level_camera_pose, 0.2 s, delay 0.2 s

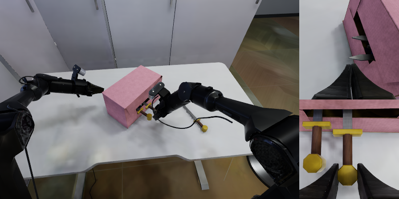R 35 530 395, -40 86 32, 62 0 78, 22. L -225 502 494, 74 55 39, 61 -29 -74, 0. Camera 607, 0 76 65, 100 0 0
R509633349460586532562500578022 L444626373574555539561471426000

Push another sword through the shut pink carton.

R507633351460586531562500579000
